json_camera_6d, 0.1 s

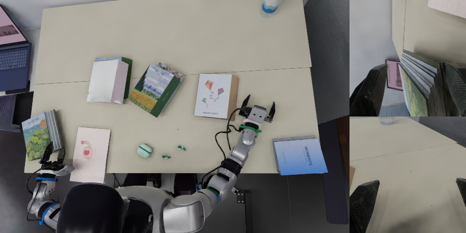R 321 -59 823, 41 -85 32, 90 34 -26, 82. L -474 122 888, 6 -91 42, 21 42 88, 59. Camera 870, -15 -19 -97
{"right": {"position": [0.321, -0.059, 0.823], "rotation": [-0.112, -0.399, -0.910, 0.904, 0.340, -0.260], "gripper": 0.082}, "left": {"position": [-0.474, 0.122, 0.888], "rotation": [0.975, -0.041, -0.217, 0.214, 0.423, 0.881], "gripper": 0.059}}

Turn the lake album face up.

{"right": {"position": [0.321, -0.059, 0.823], "rotation": [-0.111, -0.399, -0.910, 0.904, 0.340, -0.260], "gripper": 0.082}, "left": {"position": [-0.475, 0.123, 0.890], "rotation": [0.973, -0.052, -0.225, 0.226, 0.421, 0.879], "gripper": 0.080}}
